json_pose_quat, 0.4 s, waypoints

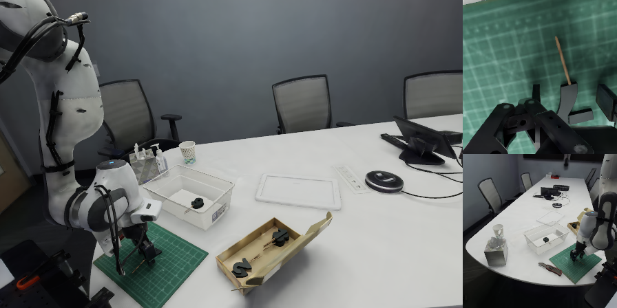R 381 32 19, -1 0 -100, 21 98 0, 63. Camera 125 -531 631, 72 52 -46, 55 -83 -9
{"arm": {"position": [0.381, 0.032, 0.019], "rotation": [0.004, -0.107, -0.994, 0.000], "gripper": 0.063}}

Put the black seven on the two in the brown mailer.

{"arm": {"position": [0.384, 0.033, 0.018], "rotation": [0.000, -0.107, -0.994, -0.001]}}
